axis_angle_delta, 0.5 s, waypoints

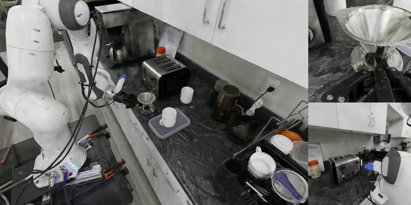R 445 137 51, 73 -53 -43, -59 -81 0, 3. Camera 142 -536 719, 38 64 -66, 85 -52 -1

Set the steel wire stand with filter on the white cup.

position: 3.1 -10.8 10.6; rotation: -0.68 -0.73 0.06 0.9; gripper: 0.0
